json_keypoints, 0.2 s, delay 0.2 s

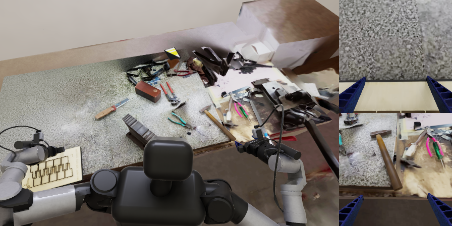R 337 -429 126, 76 29 -59, 35 -94 0, 103. L 257 618 24, 49 17 -85, 33 -94 0, 103. Camera -172 -22 1075, 57 0 -82, 4 -100 2
{"right": {"points": [246.2, -463.0, 197.1, 315.1, -371.0, 126.2, 358.6, -486.5, 126.3]}, "left": {"points": [198.0, 597.4, 125.8, 277.5, 559.8, 23.4, 237.1, 676.4, 23.6]}}

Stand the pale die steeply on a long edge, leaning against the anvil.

{"left": {"points": [167.1, 583.1, 142.4, 248.4, 570.2, 45.6, 222.9, 649.5, 49.5]}}
